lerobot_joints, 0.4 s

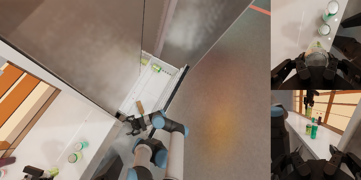R joints -231 -105 143 -60 -44 184, 290 -112 438, 16 96 -25, 97 -11 21, 77. L joints -172 -121 123 -92 -90 50, 254 421 529, 0 0 -100, -68 -73 0, 63. Camera 233 -170 1432, 27 -13 -95, -46 -89 0
{"right_j1.pos": -231.3, "right_j2.pos": -105.1, "right_j3.pos": 143.4, "right_j4.pos": -59.6, "right_j5.pos": -43.7, "right_j6.pos": 183.6, "right_grip.pos": 90, "left_j1.pos": -172.5, "left_j2.pos": -120.8, "left_j3.pos": 122.6, "left_j4.pos": -91.7, "left_j5.pos": -89.8, "left_j6.pos": 50.4, "left_grip.pos": 74}

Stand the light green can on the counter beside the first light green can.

{"right_j1.pos": -231.3, "right_j2.pos": -105.1, "right_j3.pos": 143.4, "right_j4.pos": -59.6, "right_j5.pos": -43.7, "right_j6.pos": 183.6, "right_grip.pos": 90, "left_j1.pos": -172.5, "left_j2.pos": -114.7, "left_j3.pos": 144.3, "left_j4.pos": -119.2, "left_j5.pos": -89.8, "left_j6.pos": 50.4, "left_grip.pos": 57}
